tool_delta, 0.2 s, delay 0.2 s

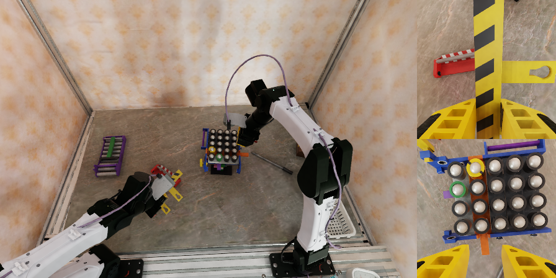R 129 643 518, -35 93 10, 16 -5 99, 30. L -156 728 338, 30 73 61, 72 25 -65, 21. Camera 833, 1 78 62, 100 -2 0

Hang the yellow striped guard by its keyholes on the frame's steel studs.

R564463490515509526501 L522492506495523524479
